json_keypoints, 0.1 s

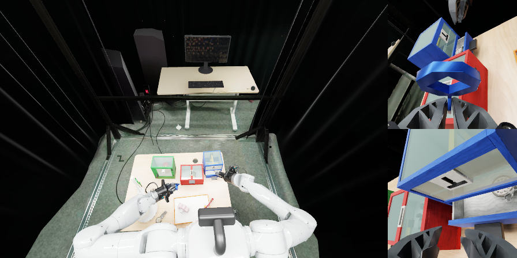R 436 -108 140, 53 58 -62, 3 -74 -67, 24. L 351 189 190, 53 -75 -40, -74 -18 -65, 3. Camera -57 72 1274, 64 -1 -77, -3 -100 -1
{"right": {"points": [372.9, -177.9, 213.9, 435.3, -91.4, 154.7, 436.6, -124.1, 124.8]}, "left": {"points": [287.3, 278.6, 237.3, 342.3, 186.5, 182.2, 359.5, 190.6, 197.4]}}

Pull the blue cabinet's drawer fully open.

{"right": {"points": [381.2, -168.2, 217.4, 441.3, -87.3, 148.9, 443.3, -120.7, 123.9]}, "left": {"points": [280.2, 314.9, 239.0, 331.2, 223.0, 180.2, 347.2, 226.8, 191.6]}}
